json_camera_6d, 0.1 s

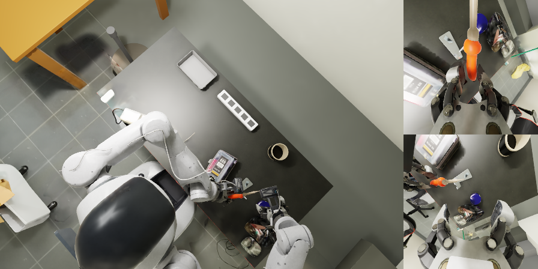R 292 301 992, -7 -20 98, 97 -23 3, 99. L 146 307 1106, 64 33 69, 8 87 -49, 22. Camera 1275, 0 -13 -99
{"right": {"position": [0.292, 0.301, 0.992], "rotation": [-0.219, -0.952, -0.214, 0.973, -0.230, 0.027], "gripper": 0.099}, "left": {"position": [0.146, 0.307, 1.106], "rotation": [0.765, -0.369, -0.528, 0.080, 0.867, -0.492], "gripper": 0.022}}

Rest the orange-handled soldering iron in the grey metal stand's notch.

{"right": {"position": [0.292, 0.301, 0.992], "rotation": [-0.219, -0.952, -0.212, 0.973, -0.229, 0.027], "gripper": 0.100}, "left": {"position": [0.144, 0.339, 1.119], "rotation": [0.736, -0.468, -0.489, 0.161, 0.823, -0.545], "gripper": 0.000}}
